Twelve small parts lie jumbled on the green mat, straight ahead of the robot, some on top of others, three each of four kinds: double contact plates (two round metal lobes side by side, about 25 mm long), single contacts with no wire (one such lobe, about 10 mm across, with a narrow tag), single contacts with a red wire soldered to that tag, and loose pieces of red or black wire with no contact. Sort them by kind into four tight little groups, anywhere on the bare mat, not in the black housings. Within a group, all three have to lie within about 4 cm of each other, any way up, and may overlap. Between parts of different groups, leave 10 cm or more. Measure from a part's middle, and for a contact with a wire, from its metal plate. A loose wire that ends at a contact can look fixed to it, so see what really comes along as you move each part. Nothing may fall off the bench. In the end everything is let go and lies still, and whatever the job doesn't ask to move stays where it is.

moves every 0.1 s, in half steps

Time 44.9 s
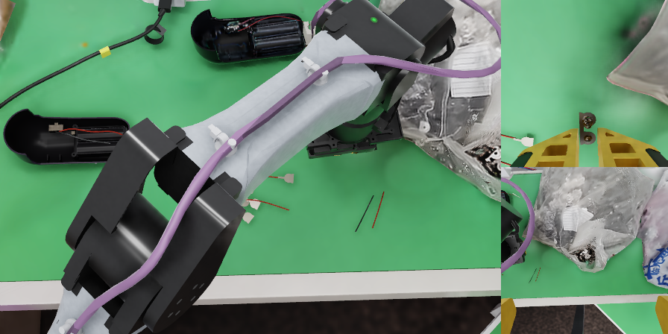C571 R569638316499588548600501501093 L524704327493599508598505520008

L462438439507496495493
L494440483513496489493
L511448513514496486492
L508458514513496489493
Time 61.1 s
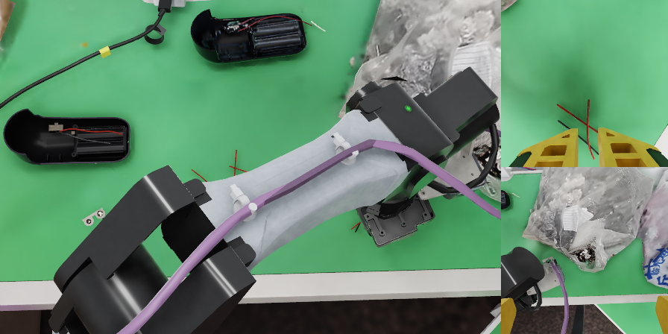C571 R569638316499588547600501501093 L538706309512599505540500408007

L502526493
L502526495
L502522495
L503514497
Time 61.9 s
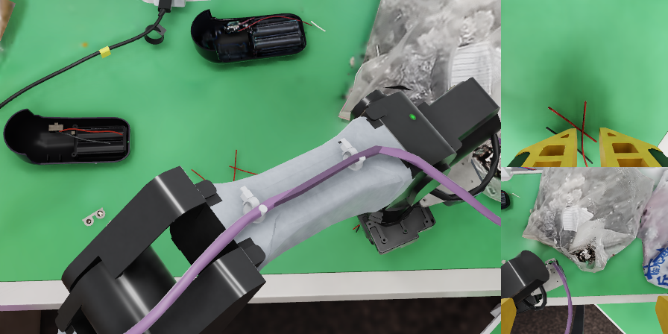C571 R569638316499588547600501501093 L538708307509600503544499410015

L414394492496432512509
L388404491497408514500
L358428492496386517500
L339456486491372521500
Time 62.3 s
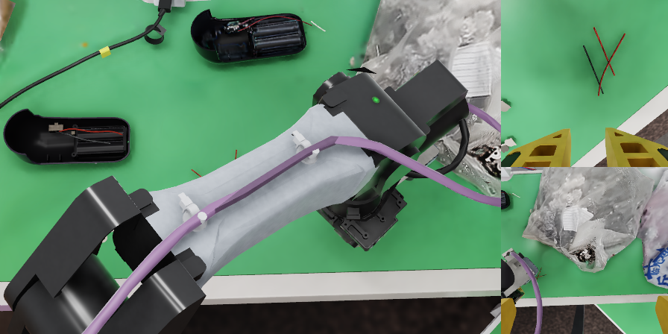C571 R569638316499588547600501501093 L528699306505600503572499430019

L344470482490370523500
L356468480491374521500
L387470483495392515500
L407474486498410511500
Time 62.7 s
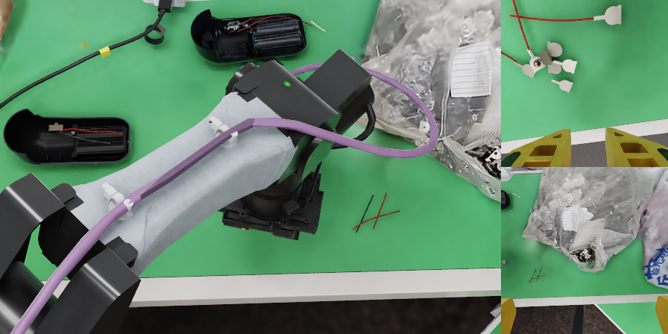C571 R569638316499588547600501501093 L505700305494600494599506490019

L448494498503442503500
L479512508507466497500
L503516520514484492500
L515512533517490487500
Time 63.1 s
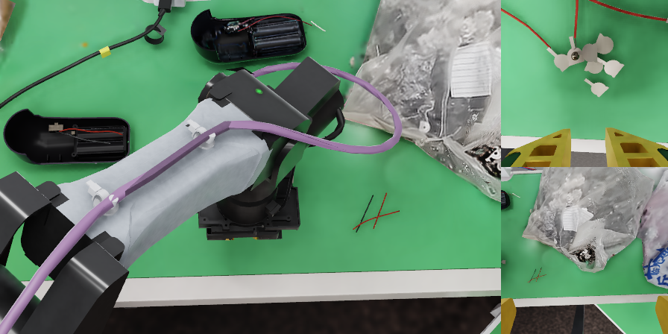C571 R569638316499588547600501501093 L501704305494600494599507508019

L516504532517494487500
L511502530514496491500
L505498519509498495500
L500494513506498498500
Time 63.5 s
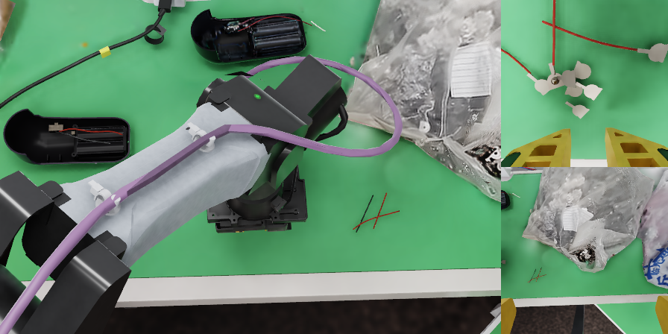C571 R569638316499588547600501501093 L504705308499600500600501510019

L494494507
L491494505
L491494504
L490494502
L490494502
L492494501
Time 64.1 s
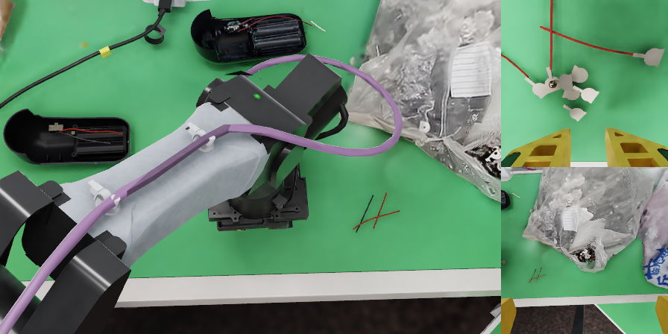C571 R569638316499588547600501501093 L504705308499600501599500510019

L492494501
L494494500
L496494500
L496494500
L495494498
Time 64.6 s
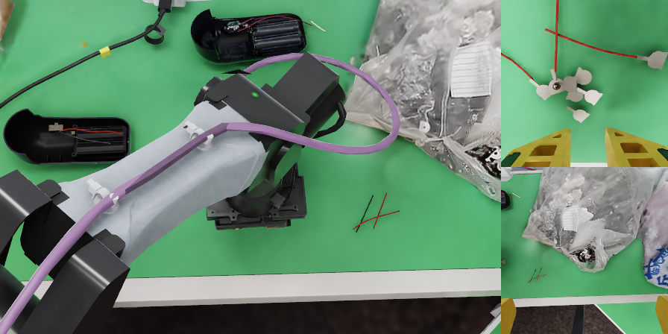C571 R569638316499588547600501501093 L503705309499600501599501511019

L497494499
L497494499
L500494500
L501494502
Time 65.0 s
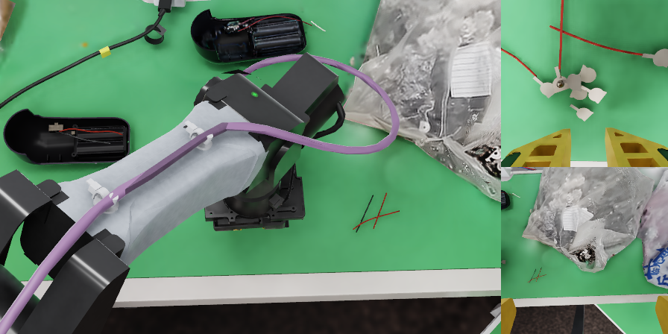C571 R569638316499588547600501501093 L503705308498600500599502511019

L503494501
L503494501
L503494503
L503496501
L503498501
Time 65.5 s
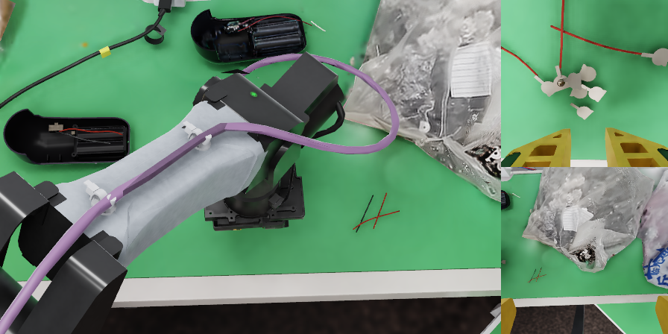C571 R569638316499588547600501501093 L503705308498600501599502511019

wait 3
L498504505
L492508507
L492514507
L496522506
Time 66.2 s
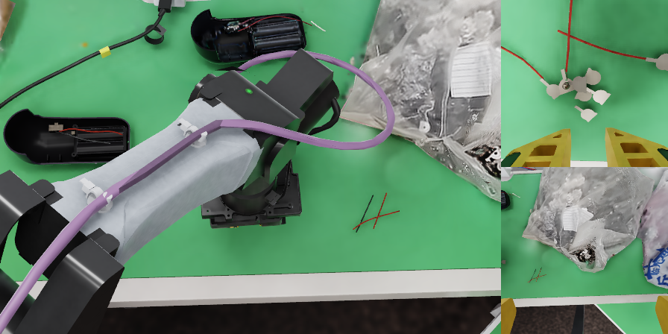C571 R569638316499588547600501501093 L502705309498600500599502512019

L499530503
L501536504
L504536505
L504536505
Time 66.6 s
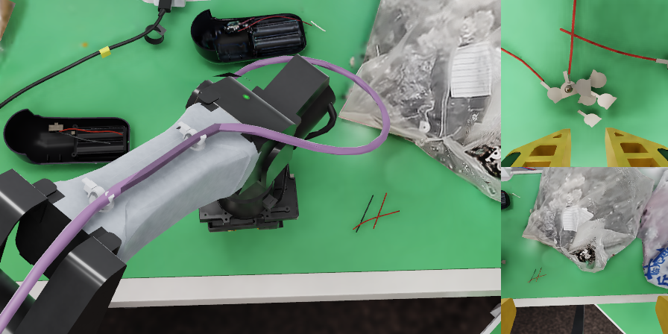C571 R569638316499588547600501501093 L502707309499600501599501512019

L504532505
L503530503
L501528504
L501528502
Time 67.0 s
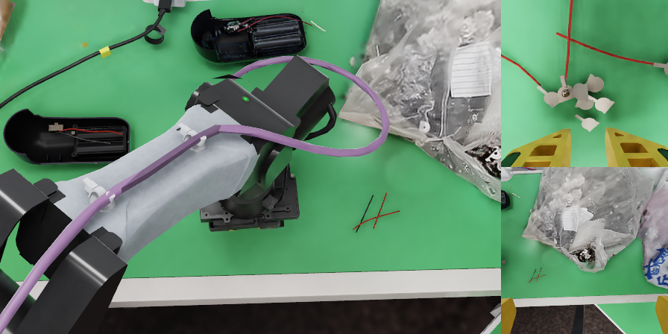C571 R569638316499588547600501501093 L502707309499600502599501512019

L501528502
L501528502
L500526500
L499520498
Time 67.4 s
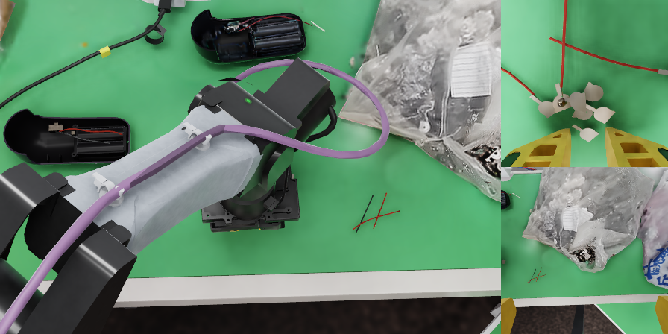C571 R569638316499588547600501501093 L502709309499600501599501511019

L500510500
L500506500
L500506500
L500506500500500500481
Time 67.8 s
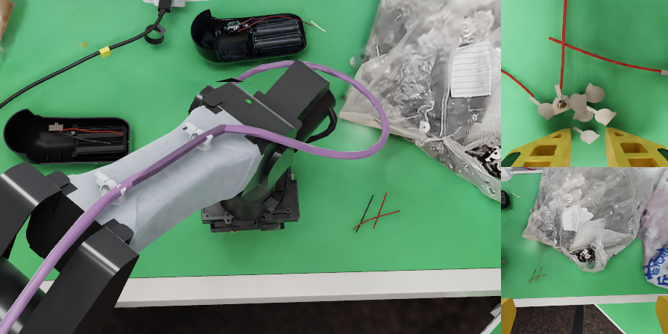C571 R569638316499588547600501501093 L502710309499600501599501511015

L500506500500500500481
L497506497498500501489
L497506497498500501489
L497506497498500501489
L497488497
L497470497
L497444497
L497420497
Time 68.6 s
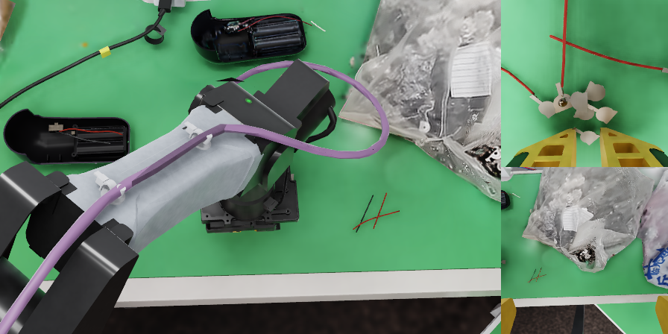C571 R569638316499588547600501501093 L502709309498600500599502510012

L501406508
L503402520
L501418515
L498436505
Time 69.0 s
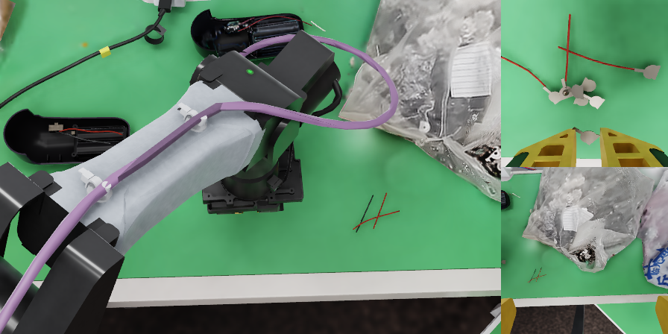C571 R569638316499588547600501501093 L502702312498600500599502511012

L496450495
L499454498
L503454501505500496490
L506458504507500495490
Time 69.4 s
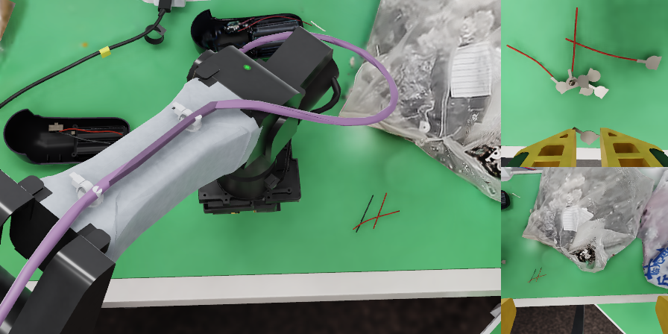C571 R569638316499588547600501501093 L502699311498600500599502511012

L503470503505500496490
L502488499
hold
L502506499
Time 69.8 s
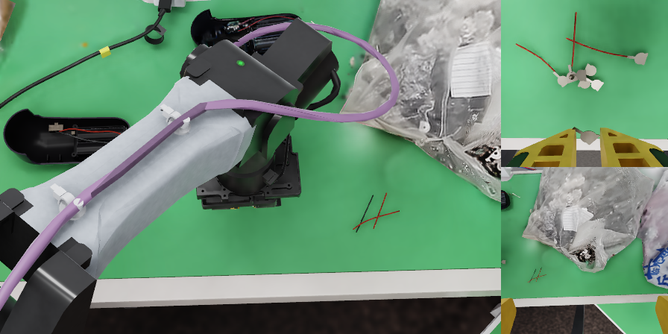C571 R569638316499588547600501501093 L502695311499600501599501511012

L503506501
L503504501
L503504501
L501504502
L501504502
L501504502
L503504501
L503504501
L501504502
L501504502
L501504502
L503504501
L503504501
L501504502
L501504502
L485506527502508499490
L470510550504518500490
L443508592510532498490
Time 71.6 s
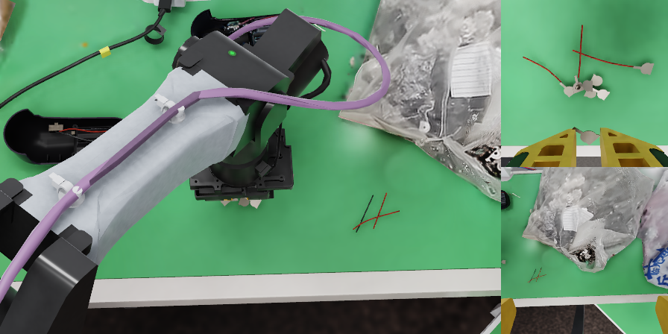C571 R569638316499588547600501501093 L499697315499600501600501508012

L426502620515546499490
L417498636516556498490
L416496641519564499490
L431514618517562500490
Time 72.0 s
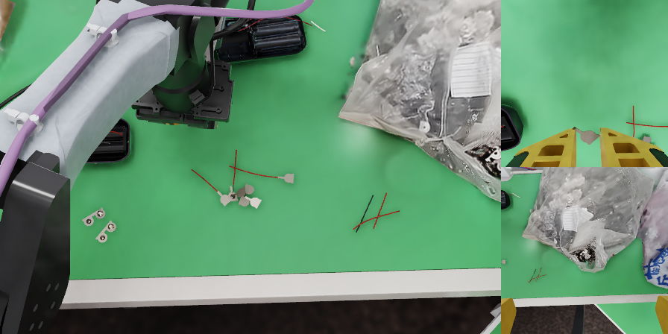C571 R569638316499588547600501501093 L485697336502600509599499489012

L445530593513556500490
L471546554506542500490
L493554528504530500490
L507544512506520498490
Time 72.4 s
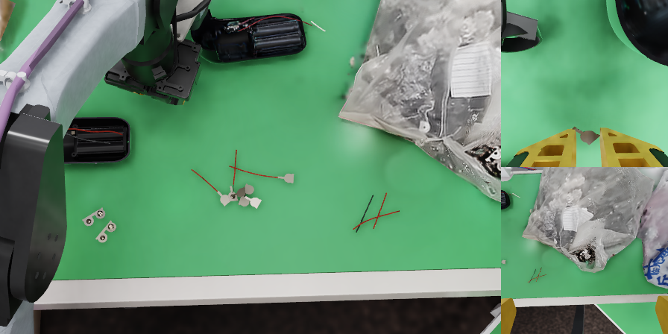C571 R569638316499588547600501501093 L478703345502599511596501473012

L508538505506512498490
L506536498501508497490
L505532496
L504528494
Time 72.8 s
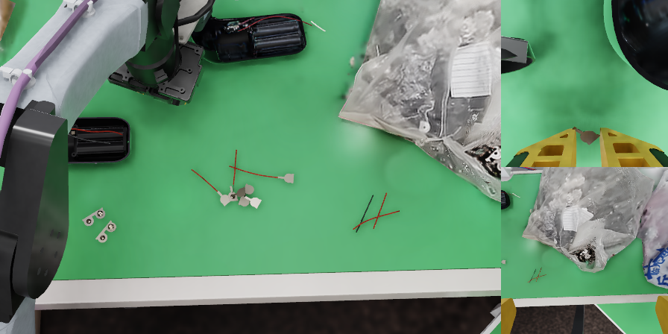C571 R569638316499588547600501501093 L478706346503599513595501470012

L505526490
L504524488496504500514
L503522486496504500505
L503520486
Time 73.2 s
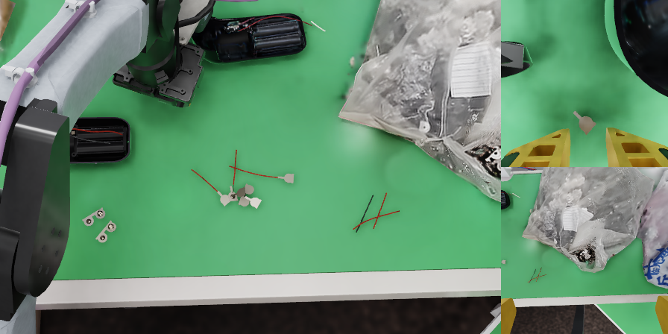C571 R569638316499588547600501501093 L478707346503599514595501470018

L503518486
L503518486
L503518486
L502514489
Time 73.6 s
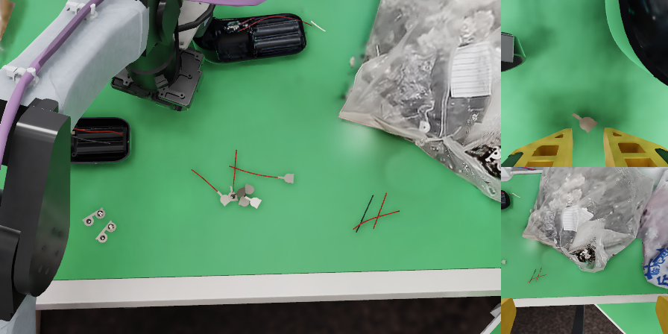C571 R569638316499588547600501501093 L478708345503599512595501469017

L504490494
L506466498
L518432468494524500500
L531396441488548502500
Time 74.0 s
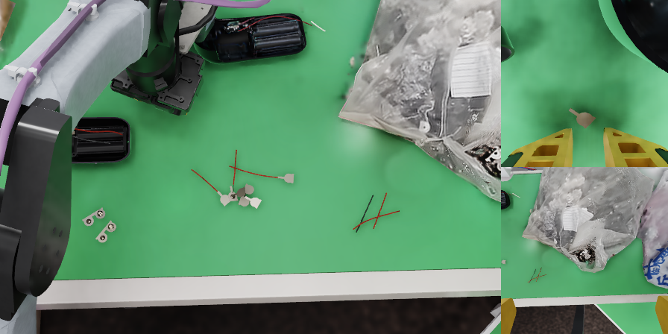C571 R569638316499588547600501501093 L478708344502599511594501467017

L552402399482586504500
L565412371478614504500
L566434351476632505500
L558458337469640509500
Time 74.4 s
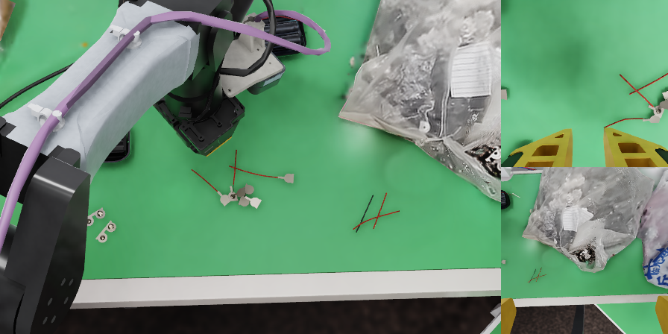C571 R569638316499588547600501501093 L490699326500600499560499420017

L541476360474624510500
L532480392481606507500
L516486447496566500500
L508490486506536493500
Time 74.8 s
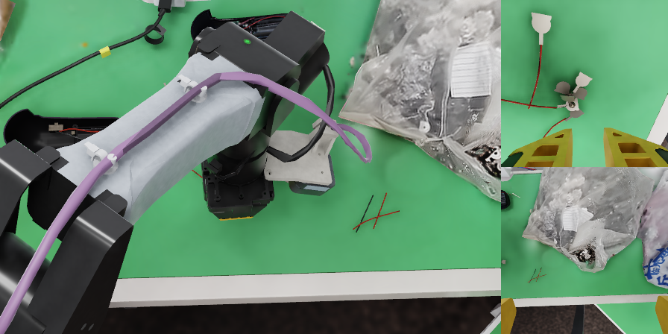C571 R569638316499588547600501501093 L497702311494599490514491401017

L506494515514514491500
L514496531519506488500
L517492534519502488500
L514490531517500489500
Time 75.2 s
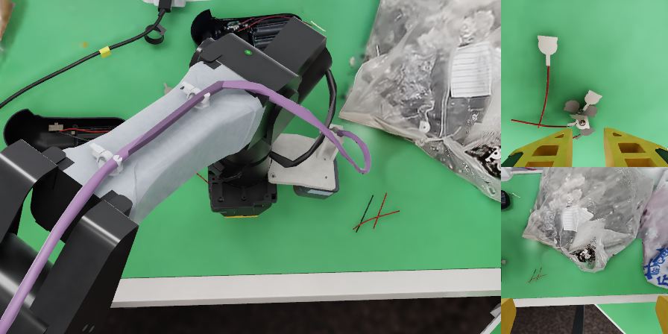C571 R569638316499588547600501501093 L499704313498600495509495401017

L506488521512500493500
L499486513509500496500
L496484506506500498500
L493482503
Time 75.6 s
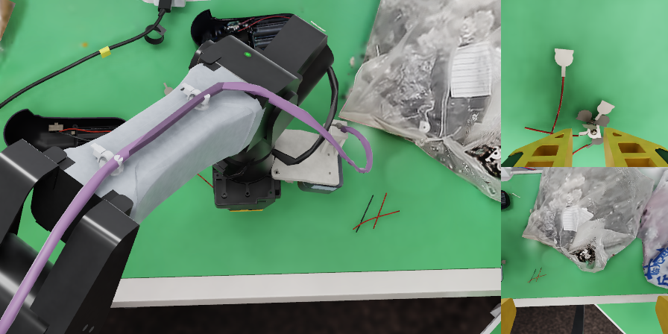C571 R569638316499588547600501501093 L501705315500600498508498400017

L493482503
L493482503
L493482503
L494482502
L494484500
L496488500
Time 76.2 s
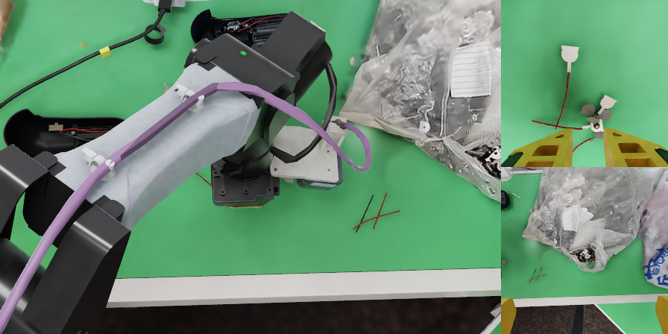C571 R569638316499588547600501501093 L501703316501600501508501400017

L495496498
L496502495
L496502495
L496502495
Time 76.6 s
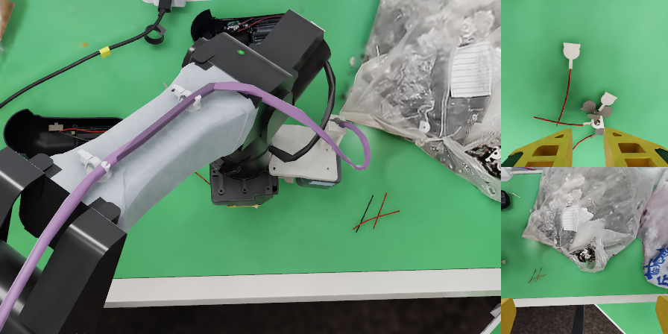C571 R569638316499588547600501501093 L500703316501600501509501400017

L498502494
hold
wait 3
L503506497
L504510494
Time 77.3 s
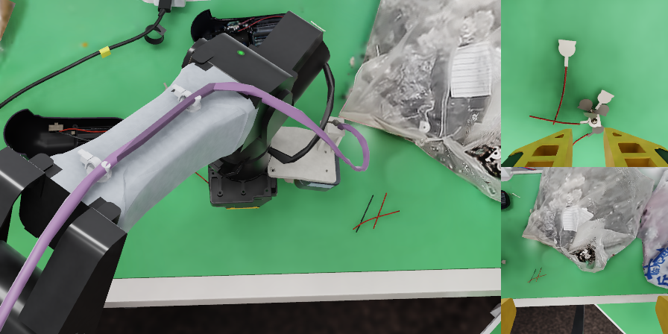C571 R569638316499588547600501501093 L500703315500600500509500400017

L505516496
L506520500
L508524505
L512530508
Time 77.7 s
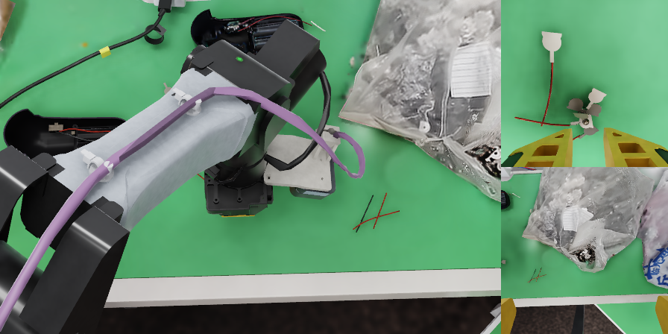C571 R569638316499588547600501501093 L499705313499600498509498400017

L513526512505498496500
L514522514505498496500
L514518514
L512518510
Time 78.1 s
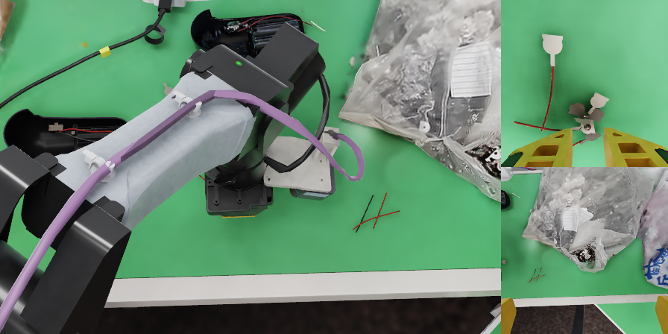C571 R569638316499588547600501501093 L499706314500600499509499400017

L512518508
L512516508
L510514509
L508514503
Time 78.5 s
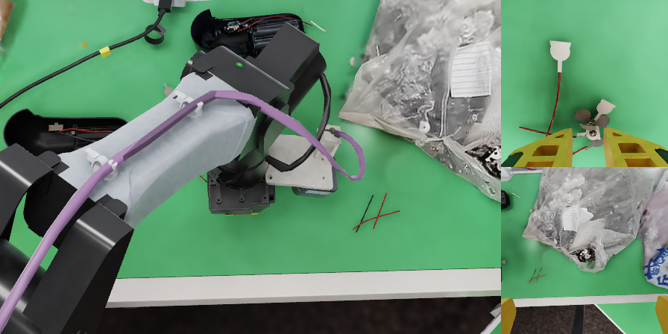C571 R569638316499588547600501501093 L500707315501600500509500400017

L505510502
L504504500
hold
hold
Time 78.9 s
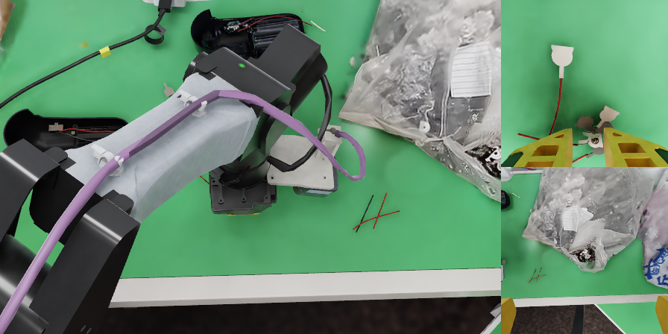C571 R569638316499588547600501501093 L500708315501600500510500400017

L502500499500500500483
L502500499500500500483
L502492499500500500492
L502484499500500500492
L500458500500500500492
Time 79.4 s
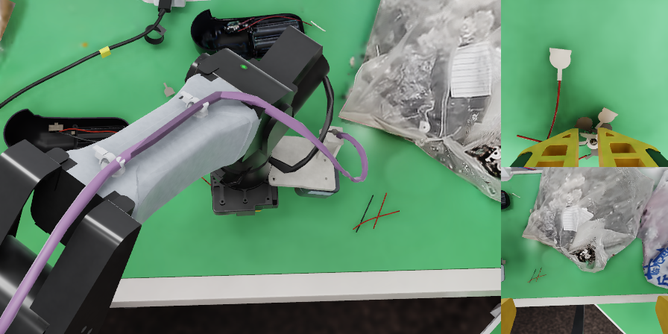C571 R569638316499588547600501501093 L500708315501600500510500400008

L500432500
L490420508
L480416514
L477432507
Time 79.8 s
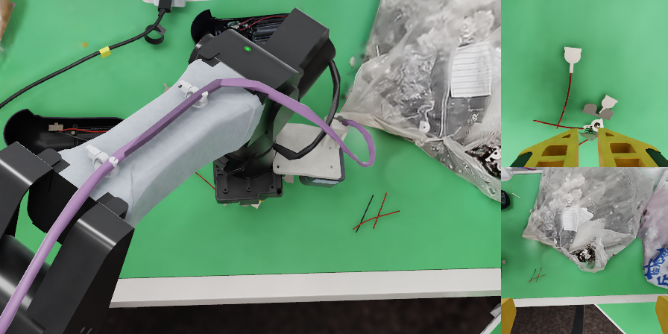C571 R569638316499588547600501501093 L501703316500600500510500400008

L479444501
L483454500
L487458500
L491458504503504497492
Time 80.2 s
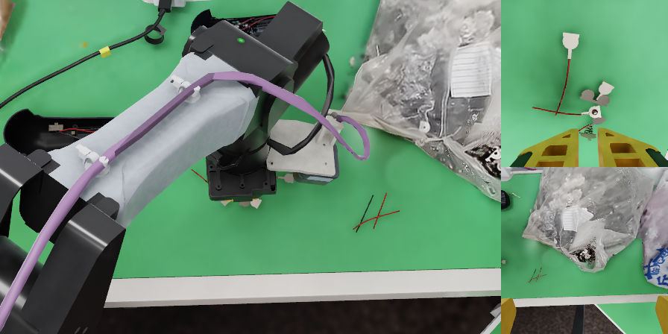C571 R569638316499588547600501501093 L499700316499600498510498401008

L494462507505502496492
L498474505
L497492499
L499504496
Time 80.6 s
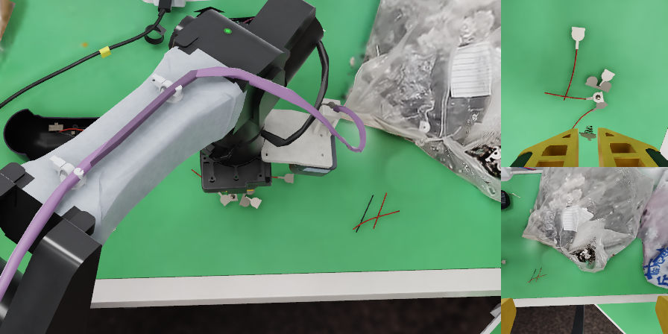C571 R569638316499588547600501501093 L498695317501600501509500400008

L500506500
L500506500
L500506500
L500506500
L500506500
L500506500
L500506500
L500504500
L502504499
L500504500
L500504500
L502504499
L502504499
L502504499
L500504500
L500504500
L480508527
L460510553
L433508594
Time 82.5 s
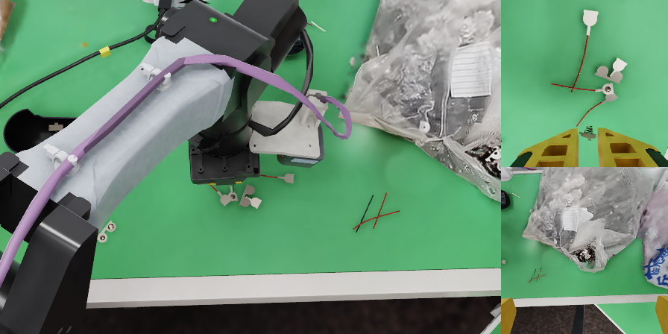C571 R569638316499588547600501501093 L494697321501600500511500401008

L419502620
L423506613500508500492
L433516587496512501492
L462534540493514503492
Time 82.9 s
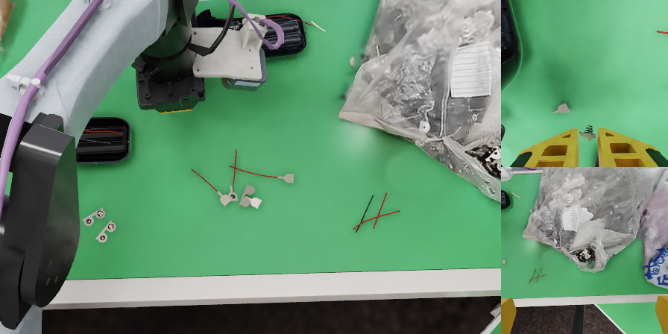C571 R569638316499588547600501501093 L480699341502600503515502401008

L486546509493512503492
L502542493494510502492
L504540494498508501492
L505538496498506501492
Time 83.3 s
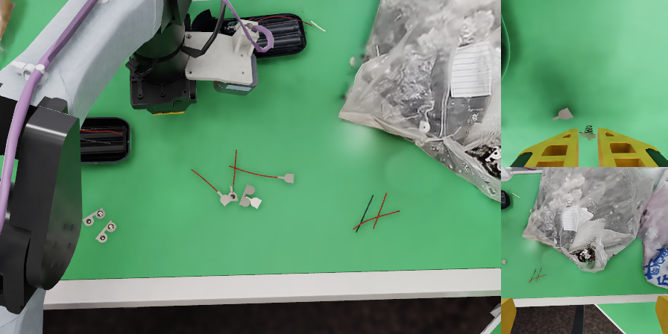C571 R569638316499588547600501501093 L479703341501600500512500401008

L506534498
L506528500
L506524498
L505520496498504501514
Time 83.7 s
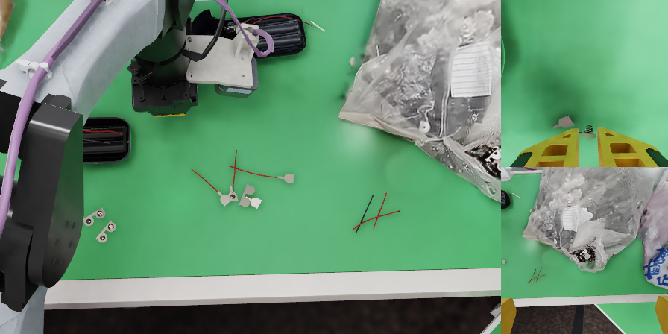C571 R569638316499588547600501501093 L479705341501600501512501401009

L504520494496504501505
L504518494
L504518494
L504514494
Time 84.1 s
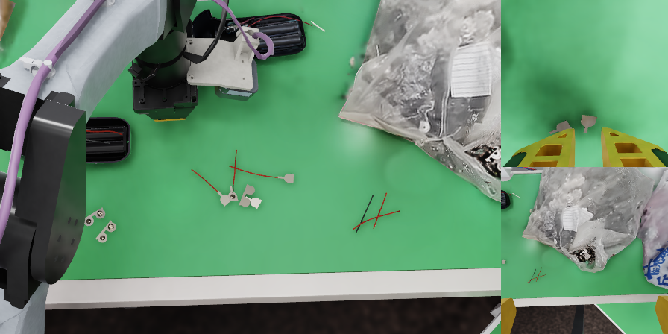C571 R569638316499588547600501501093 L479707341501600500511500401014

L505508496
L505502496
L504482499
L502464499
